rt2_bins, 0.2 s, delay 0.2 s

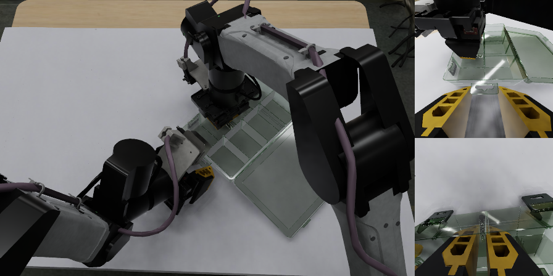R 371 -20 15, 0 0 -100, 61 -79 0, 7. L 275 30 31, 60 -61 -52, -71 -71 0, 40. Camera -1 0 706, 43 2 -90, 1 -100 -1

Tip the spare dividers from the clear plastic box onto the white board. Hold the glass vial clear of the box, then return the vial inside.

0 129 129 142 128 128 128 248 128 128 128 128 128 128 187
